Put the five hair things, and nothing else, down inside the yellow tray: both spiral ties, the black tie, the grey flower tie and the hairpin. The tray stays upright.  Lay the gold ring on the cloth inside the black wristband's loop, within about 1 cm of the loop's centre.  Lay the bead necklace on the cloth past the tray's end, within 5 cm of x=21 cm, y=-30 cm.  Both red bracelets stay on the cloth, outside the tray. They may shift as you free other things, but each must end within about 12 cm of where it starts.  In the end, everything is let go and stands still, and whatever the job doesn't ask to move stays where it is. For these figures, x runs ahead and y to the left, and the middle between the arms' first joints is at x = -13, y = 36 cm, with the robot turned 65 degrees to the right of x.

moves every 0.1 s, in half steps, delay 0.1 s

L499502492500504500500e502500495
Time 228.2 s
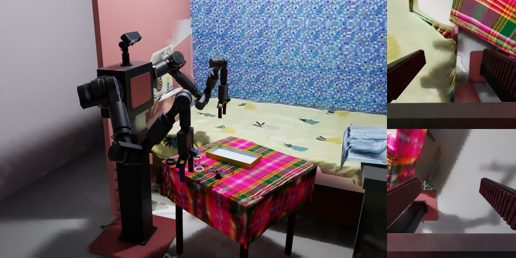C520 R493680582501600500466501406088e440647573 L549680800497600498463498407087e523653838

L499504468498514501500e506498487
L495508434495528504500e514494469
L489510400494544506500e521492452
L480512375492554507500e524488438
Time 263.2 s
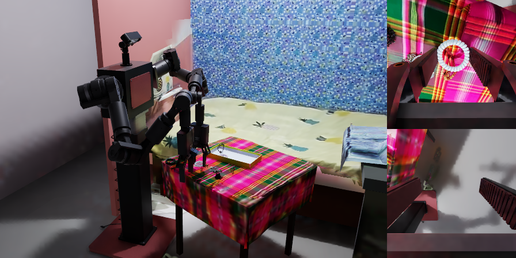C520 R493680582501600500466501406088e440647573 L509701667499600501413499549051e510597746

L543432529
L528462518e528466518
L510488505e505484502
hold
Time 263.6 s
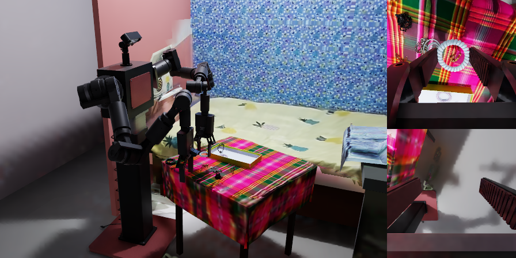C520 R493680582501600500466501406088e440647573 L515690671499600500413499549051e517590751

hold
hold
hold
L521504511e512504510
L576514545501504502500e552518543
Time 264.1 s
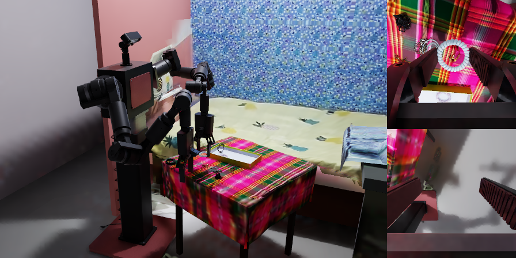C520 R493680582501600500466501406088e440647573 L515690671499600500413499549051e519590753

L637526591501508504500e593532587
L680536633501506502500e615542629
L686536656500504500500e607542648
L656530648501504497500e580536637
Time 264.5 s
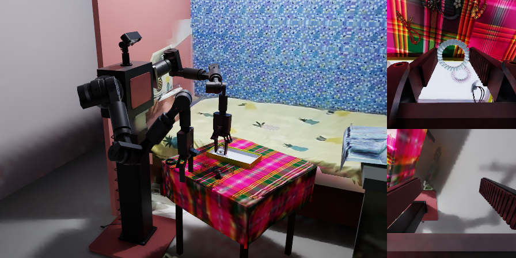C520 R493680582501600500466501406088e440647573 L544695691498600500417498555051e534595769

L607516606e547522596
L542508546e518510544
L509502512
hold
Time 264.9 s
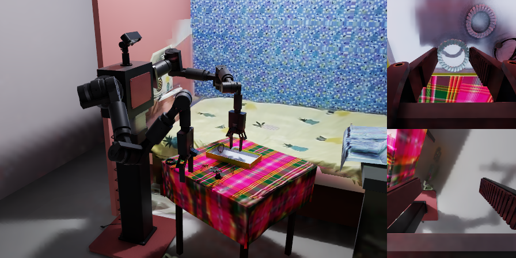C520 R493680582501600500466501406088e440647573 L563699709500600501417499555051e544600786

hold
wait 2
L500508500499500498500
L503516501
L500516500
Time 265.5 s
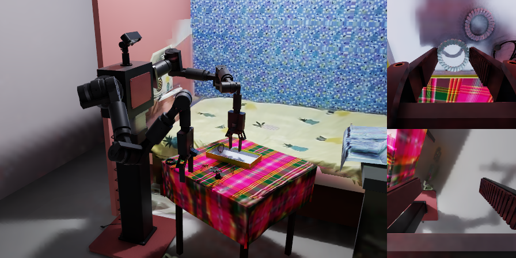C520 R493680582501600500466501406088e440647573 L561699708500600501417499556051e544600786

L501516502
L500514500
L500514500
L500514500
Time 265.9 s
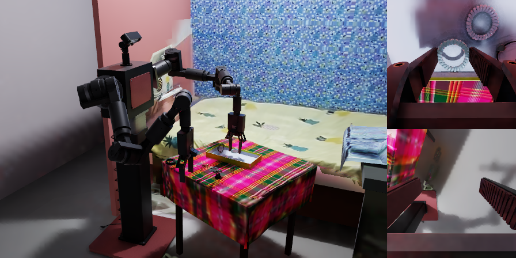C520 R493680582501600500466501406088e440647573 L562702708500600500417500556051e544602786

L500512500
L500510500
L500510500
L500510500
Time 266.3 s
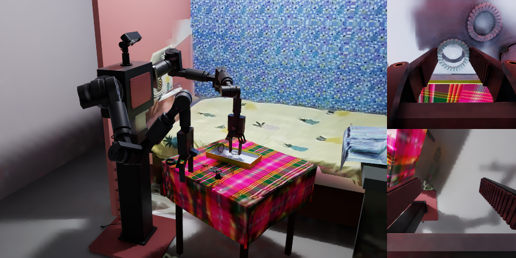C520 R493680582501600500466501406088e440647573 L562705708500600500417500556051e544603786

L501508502
L501506502
L500506500
L500506500
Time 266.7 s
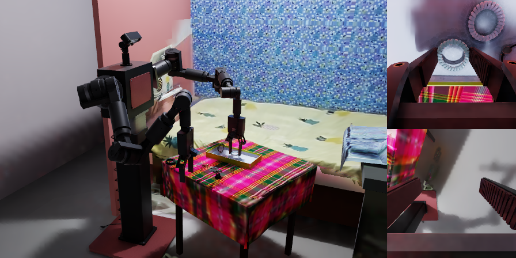C520 R493680582501600500466501406088e440647573 L562706708500600500417500556051e543604786

L498506501
L500506500
L500506500
L500506500
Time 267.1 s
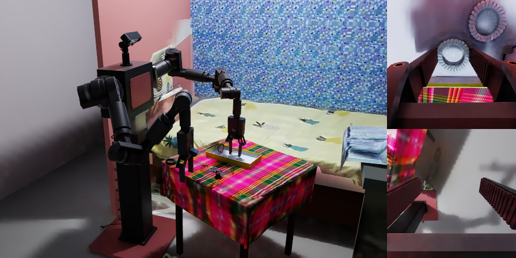C520 R493680582501600500466501406088e440647573 L562707708500600500417500556051e543604786

L500506500
L500506500
L500506500
L500506500
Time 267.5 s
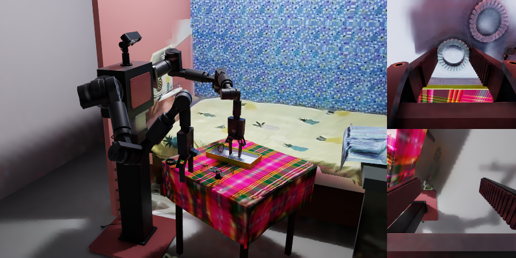C520 R493680582501600500466501406088e440647573 L562708708500600500417500556051e543605785

L500504500
L498504501
hold
hold
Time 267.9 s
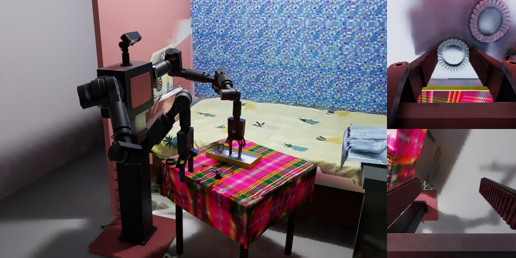C520 R493680582501600500466501406088e440647573 L562709708500600500417500556051e543605785

hold
hold
L500500500500502500514
L500500500499502498513
L500500500500500500510
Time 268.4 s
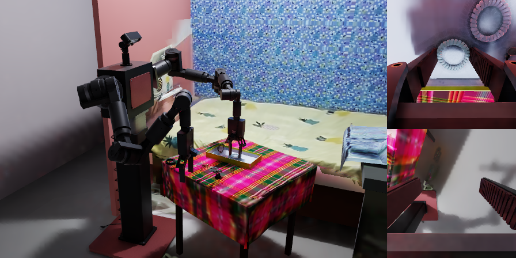C520 R493680582501600500466501406088e440647573 L562709708500600500417500556057e543605785

hold
hold
hold
hold
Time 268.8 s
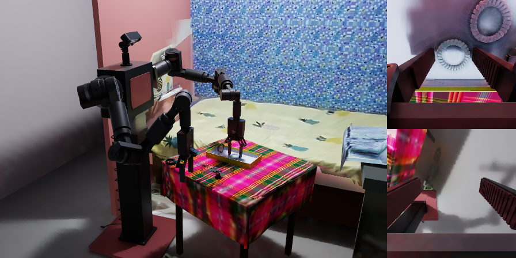C520 R493680582501600500466501406088e440647573 L562709708500600500417500556062e543605785

L500490500
L500482500
L500466500
L502450499
L496448495
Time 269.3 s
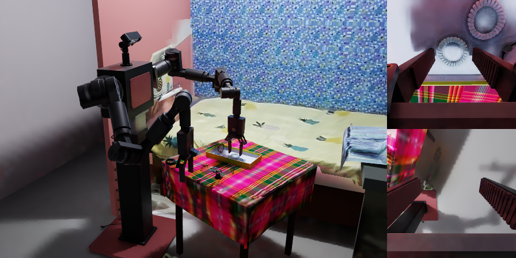C520 R493680582501600500466501406088e440647573 L562705709500600501418500557062e544603786

L490450491
L481452483
L473454478
L481472483
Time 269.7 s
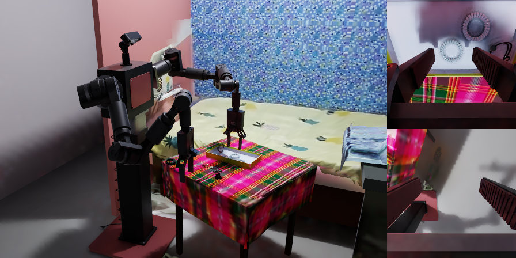C520 R493680582501600500466501406088e440647573 L560695707500600501417500556062e544598785

L494492494
hold
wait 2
L490500491500498500500e498500494
L462506465498492501500e486502473
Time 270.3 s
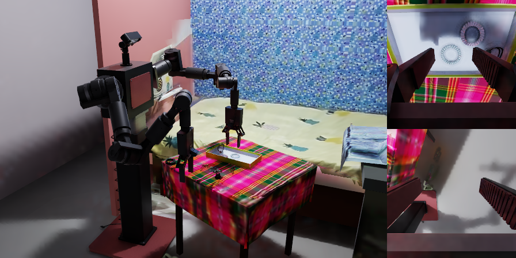C520 R493680582501600500466501406088e440647573 L558692705501600501417500556062e543597783

L424512436498488501500e472506446
L394516419500486500500e456508425
L374516412500484500500e443508412
L363518416501484502500e434508413
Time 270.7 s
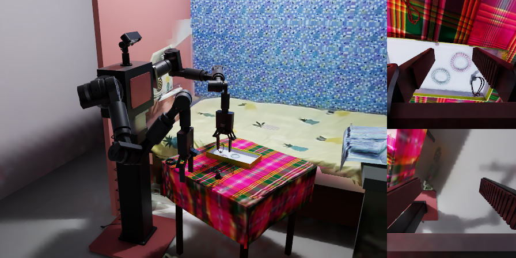C520 R493680582501600500466501406088e440647573 L544694694500600500412500548062e538598774

L372516427500486500500e433506422
L396512448502490499500e445506441
L432508470500494500500e463504462
L470504488e484502486
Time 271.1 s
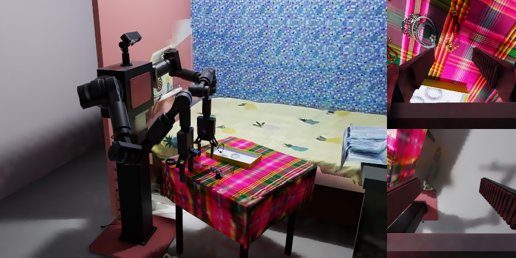C520 R493680582501600500466501406088e440647573 L517698679499600501407499536062e526599759

L495500498
hold
hold
hold
L497504492500500500467
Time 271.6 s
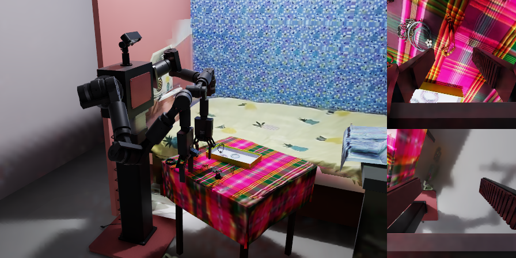C520 R493680582501600500466501406088e440647573 L515698678499600501406499535062e524600758

L495508487502498499467
L494510483502496499477
L492510484
L493508486500498500506
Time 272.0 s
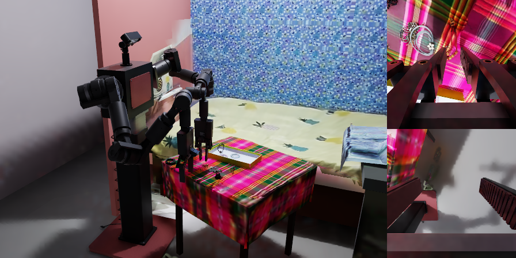C520 R493680582501600500466501406088e440647573 L515699676500600501406500533025e521600755

L494506489
L494508489
L495512487
L495514487
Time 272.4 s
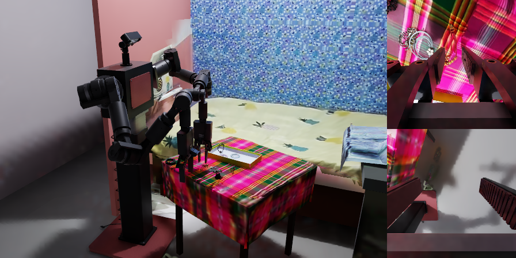C520 R493680582501600500466501406088e440647573 L514701673500600501405500533028e518601752

L494514489
L495508493
L497508497e494492494
L499510496e494492496
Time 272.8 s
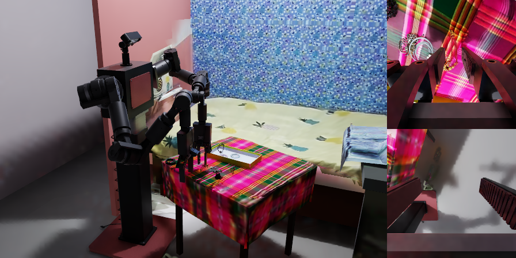C520 R493680582501600500466501406088e440647573 L513703671500600501405500533028e515602750

L501512497
L499510496
L497508499
L500508500
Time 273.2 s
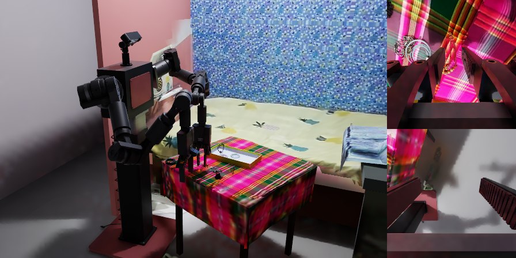C520 R493680582501600500466501406088e440647573 L512705671500600501405499533028e513602749

L500508500
L500508500
L500508500
L500508500
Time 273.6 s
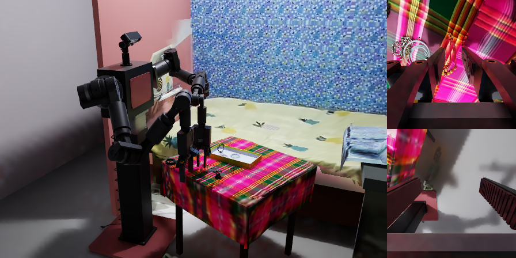C520 R493680582501600500466501406088e440647573 L512706670500600501405499532028e513603749

L500506500
L500504500e499490496
L500504500e499488496
L500506500
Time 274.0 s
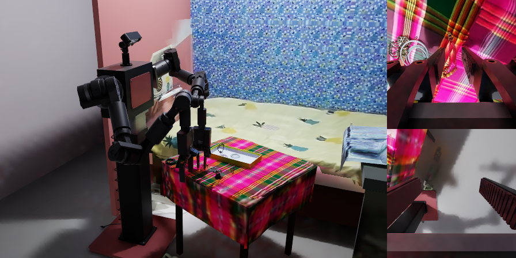C520 R493680582501600500466501406088e440647573 L512708671499600501405499532028e512603749

L500506500
L500504500
L500504500
L500506500
L500504500
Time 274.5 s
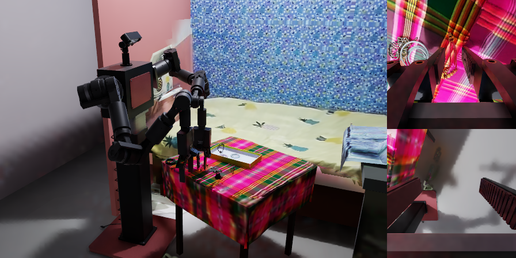C520 R493680582501600500466501406088e440647573 L512709670500600501405499532028e512602749

L500506500
hold
hold
hold
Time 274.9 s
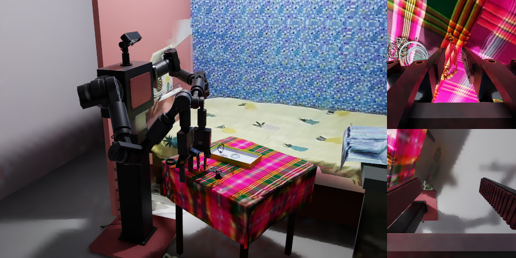C520 R493680582501600500466501406088e440647573 L512710670500600501405499532028e512603749

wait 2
L498500501500500500495
L498500501500500500495
L500500500500500500495
L500502500500500500495
L500502500500500500495
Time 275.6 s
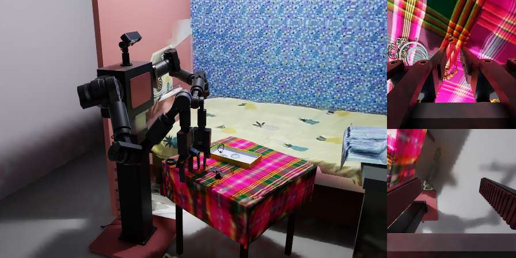C520 R493680582501600500466501406088e440647573 L512710670500600501406500533023e512603748

L500500500500500500495
L500500500501500502495
L500500500501500502495
L500502500500498500495
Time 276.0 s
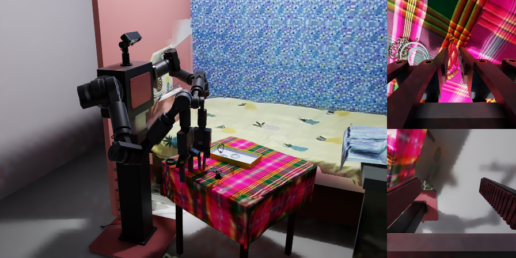C520 R493680582501600500466501406088e440647573 L513709670500600501406499533015e512603748

L500500500500500500495
L500500500500500500495
L501500502500500500495
L500500500500500500495
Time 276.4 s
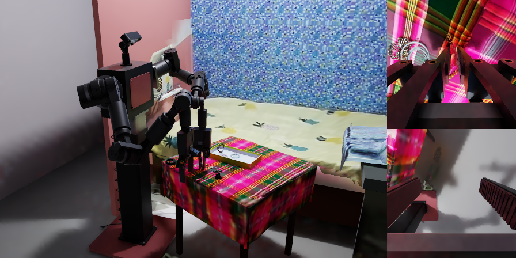C520 R493680582501600500466501406088e440647573 L513709670500600501405500532011e512603748

L500500500500500500495
L500500500500500500495
L500500500501500502495
L500500500501502502495
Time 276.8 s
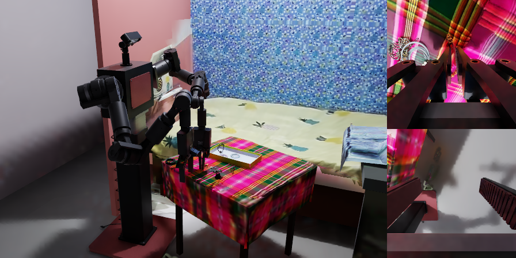C520 R493680582501600500466501406088e440647573 L513709670500600501405500532006e512603749

L501502502500500500495
hold
hold
L500494500500500500508
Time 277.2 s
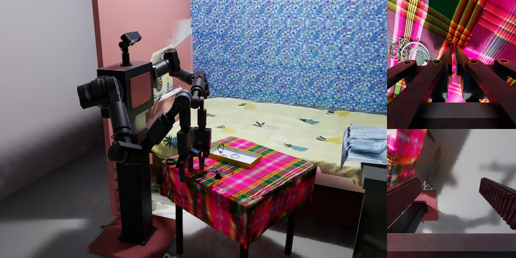C520 R493680582501600500466501406088e440647573 L513709670500600501405500532005e512603749

L500486500
L494480502
L491476505
L486470507
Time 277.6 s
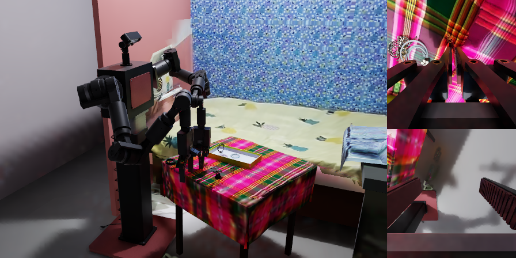C520 R493680582501600500466501406088e440647573 L512708671500600501405500532005e513601749

L482470509
L489482504
L498494501
hold
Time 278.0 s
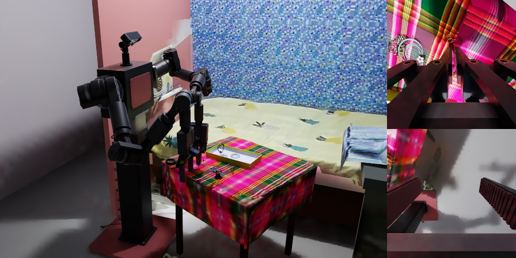C520 R493680582501600500466501406088e440647573 L509703672500600501405500533005e516598750

hold
L494502502
L487504505
L483504506
L484504508
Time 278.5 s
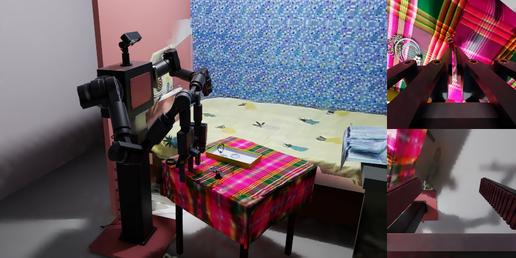C520 R493680582501600500466501406088e440647573 L507704673500600501405499532005e516598751

L486504507
L492502503
L492504503
L491506503
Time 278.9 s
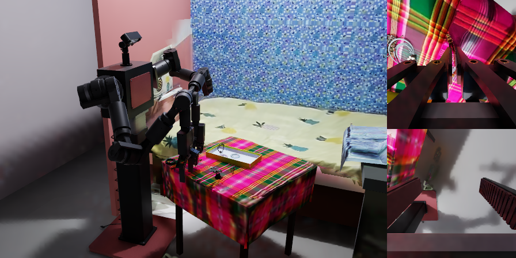C520 R493680582501600500466501406088e440647573 L504704674500600501405500532005e517598751

L491506505
L493506505
L492504503
L496502501
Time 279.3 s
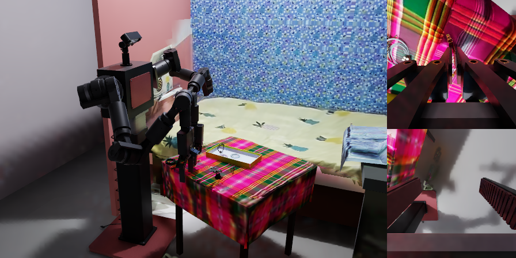C520 R493680582501600500466501406088e440647573 L502705675500600501405500532005e517598752

L498504501
L496506501e497492497
L496506501e497490497
L499504503
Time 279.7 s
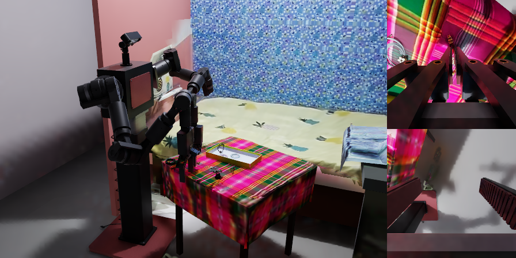C520 R493680582501600500466501406088e440647573 L502707675500600501405500533003e517598751

L500504500500500500496
L500504500
L500500500
L500500500
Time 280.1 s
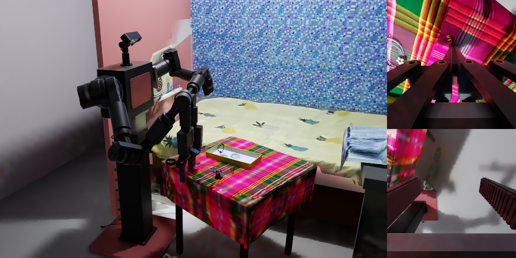C520 R493680582501600500466501406088e440647573 L502707675500600501405500533000e517597751

hold
L500500500500500500508
L500488500500500500532
L500476500500500500532
L508460499500500500525
L515446499500500500507
L513464500
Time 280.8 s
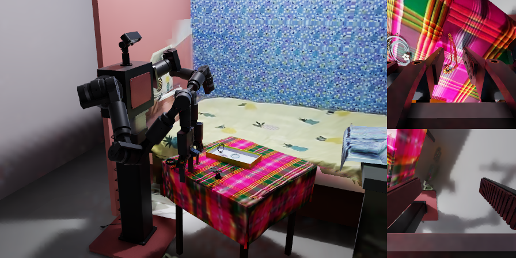C520 R493680582501600500466501406088e440647573 L503702676500600501405500532031e518595752

L504488499
hold
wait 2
L510500503500504500500e506504504
L530498506500516500500e516510514
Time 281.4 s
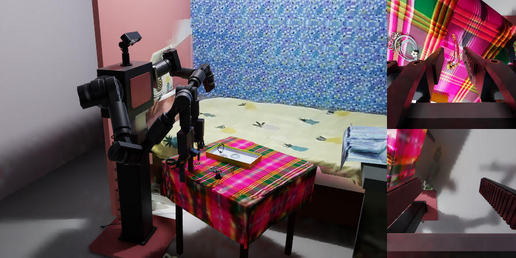C520 R493680582501600500466501406088e440647573 L504698675500600501406500533032e519593753

L555498512498528501500e528520524
L575498520498534501500e535526532
L582500526501534502500e534528535
L569502526503528501500e525524529
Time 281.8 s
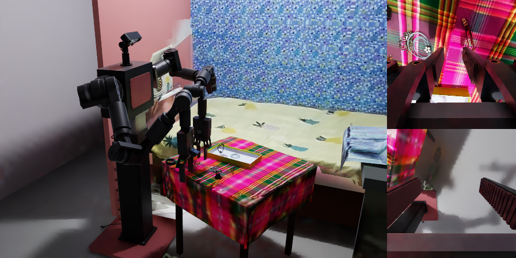C520 R493680582501600500466501406088e440647573 L515698678500600500416500554032e524596757

L545502520500516500500e518516519
L520500508e510506511
L505500502
hold
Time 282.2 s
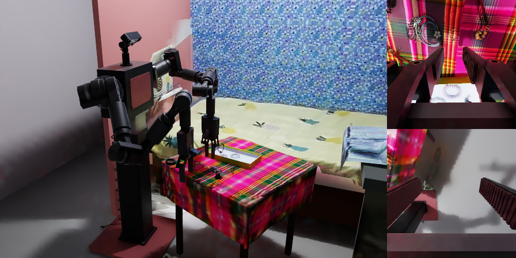C520 R493680582501600500466501406088e440647573 L524698681500600500422500562032e528599761

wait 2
L494504494
L490510489
L487510488
L488510490
